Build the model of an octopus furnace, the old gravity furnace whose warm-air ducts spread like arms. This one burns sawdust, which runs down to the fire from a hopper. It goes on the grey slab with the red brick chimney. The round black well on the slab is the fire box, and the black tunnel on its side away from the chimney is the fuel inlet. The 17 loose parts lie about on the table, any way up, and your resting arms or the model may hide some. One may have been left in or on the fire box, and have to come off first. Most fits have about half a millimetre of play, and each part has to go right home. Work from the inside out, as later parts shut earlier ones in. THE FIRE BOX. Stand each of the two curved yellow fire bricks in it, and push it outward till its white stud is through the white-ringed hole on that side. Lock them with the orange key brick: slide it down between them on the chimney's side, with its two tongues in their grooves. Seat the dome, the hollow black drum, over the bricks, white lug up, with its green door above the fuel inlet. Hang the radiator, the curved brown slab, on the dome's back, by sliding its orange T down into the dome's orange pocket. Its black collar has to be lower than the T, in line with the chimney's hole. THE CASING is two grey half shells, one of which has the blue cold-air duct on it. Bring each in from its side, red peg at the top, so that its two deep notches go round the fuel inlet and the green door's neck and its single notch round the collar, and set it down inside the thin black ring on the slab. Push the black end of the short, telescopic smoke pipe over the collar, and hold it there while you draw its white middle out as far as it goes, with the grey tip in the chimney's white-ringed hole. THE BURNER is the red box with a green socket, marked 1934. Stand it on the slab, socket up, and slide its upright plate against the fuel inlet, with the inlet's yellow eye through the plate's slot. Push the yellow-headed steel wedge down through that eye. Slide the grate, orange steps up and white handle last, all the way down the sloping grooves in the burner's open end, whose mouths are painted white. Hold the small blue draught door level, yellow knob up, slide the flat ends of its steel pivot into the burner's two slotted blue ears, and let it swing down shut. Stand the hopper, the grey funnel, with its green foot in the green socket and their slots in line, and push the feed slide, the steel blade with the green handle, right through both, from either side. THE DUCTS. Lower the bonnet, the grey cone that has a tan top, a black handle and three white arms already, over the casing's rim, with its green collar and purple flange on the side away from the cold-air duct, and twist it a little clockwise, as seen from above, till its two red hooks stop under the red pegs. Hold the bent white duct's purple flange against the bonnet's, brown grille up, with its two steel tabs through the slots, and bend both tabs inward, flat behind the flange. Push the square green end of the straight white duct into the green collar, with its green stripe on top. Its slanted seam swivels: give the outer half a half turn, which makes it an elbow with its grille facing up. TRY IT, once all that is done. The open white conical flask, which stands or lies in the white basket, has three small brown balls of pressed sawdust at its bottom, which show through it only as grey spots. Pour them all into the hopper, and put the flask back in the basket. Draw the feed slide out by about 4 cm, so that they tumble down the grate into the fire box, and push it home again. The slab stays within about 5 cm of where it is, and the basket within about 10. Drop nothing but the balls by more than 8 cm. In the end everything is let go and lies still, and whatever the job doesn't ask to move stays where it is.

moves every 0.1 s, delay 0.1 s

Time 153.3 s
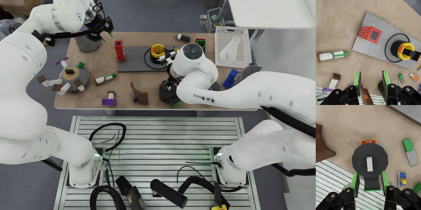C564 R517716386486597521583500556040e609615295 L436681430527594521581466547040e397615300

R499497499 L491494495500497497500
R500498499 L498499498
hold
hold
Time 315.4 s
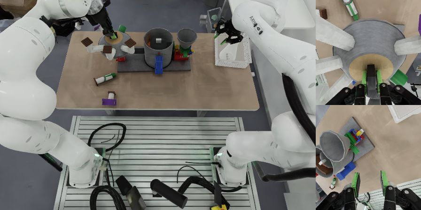C564 R575678427471593523578537449038e604615292 L448681436526596505484499599016e401616316

L558484517500498500490
L559485517500498500490
L559488519500497499490
L559489519500497500490
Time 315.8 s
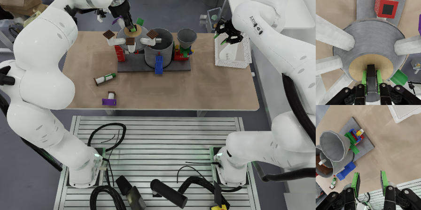C564 R575678427471593523578537449038e604615292 L473677444526596506480499598016e412620328

L558492518500498500490
L558494518500498500490
L546503515
L536510511500498499490
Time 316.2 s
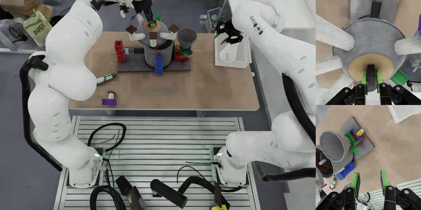C564 R575678427471593523578537449038e604615292 L496677452525596507477499597016e424629340

L516512505
L505510502
L498503499
L499497499
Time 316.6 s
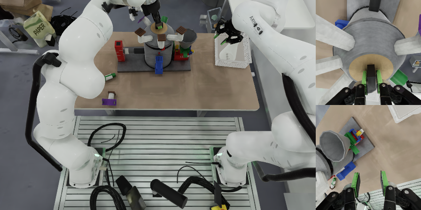C564 R575678427471593523578537449038e604615292 L503683454526596507476500597016e428633345

L501493499
L501494499
L501495498
L500495499
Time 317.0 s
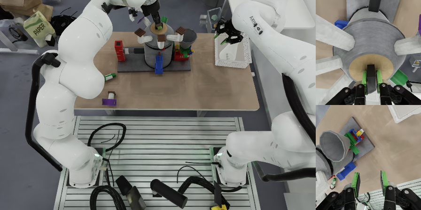C564 R575678427471593523578537449038e604615292 L503683454526596507476499597016e428633344

L500496499
L500498499
hold
hold
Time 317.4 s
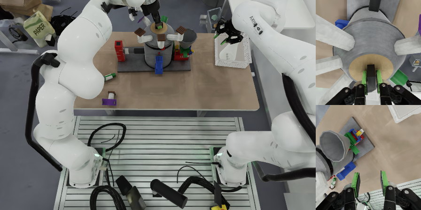C564 R575678427471593523578537449038e604615292 L503682454526596507476499597016e428633344

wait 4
L500502501
L499504501500500501490
L499504501
L500503501
L501504501
L501507501
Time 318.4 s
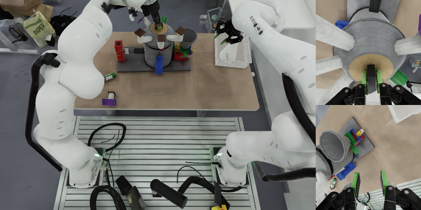C564 R575678427471593523578537449038e604615292 L503683454526596507476499597016e428633344

L500509501
L500508501
L500507500
L500507500
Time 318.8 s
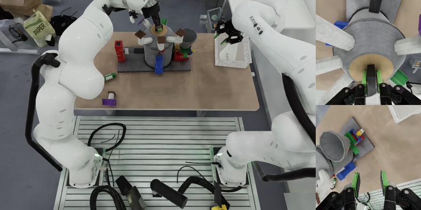C564 R575678427471593523578537449038e604615292 L503687454525596507476499597016e428633344

L500508500
L500508500
L500507500
L500507500
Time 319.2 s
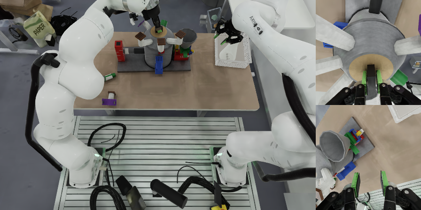C564 R575678427471593523578537449038e604615292 L503689454525596507476499597016e428632344

L500508500
L500506500
L500504500
L500504500
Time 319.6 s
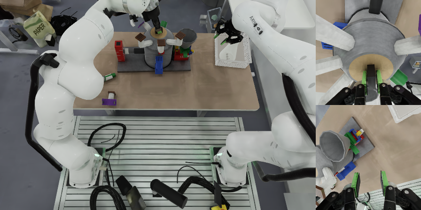C564 R575678427471593523578537449038e604615292 L503691454526596507476499597016e428632343

L500504500
L500504500
L500504500
L500504500
L500504500
L500504500
L500502500500504500490
L500501500500509500490
L500501500500510500490
L500501500499510501490
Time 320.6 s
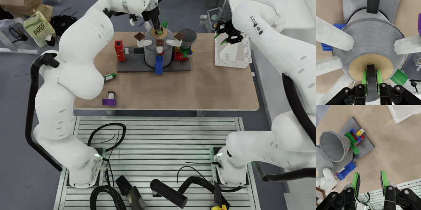C564 R575678427471593523578537449038e604615292 L503691454526596506483498599016e428633344

L500501500500510501490
L500501501499511500490
L499501500499510500490
L499501501499510500490
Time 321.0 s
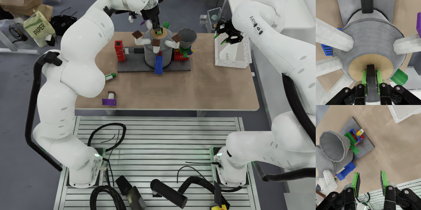C564 R575678427471593523578537449038e604615292 L503691454527596502498498600016e428634346

L500501500500506500490
hold
hold
hold
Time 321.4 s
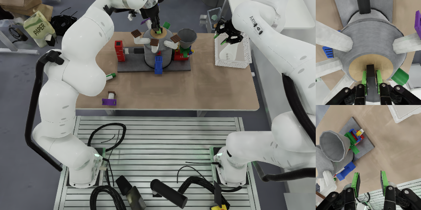C564 R575678427471593523578537449038e604615292 L503691454527596500505499600016e428636348

L500501500500501500514
L500501500500501500510
L500501500500500500510
hold
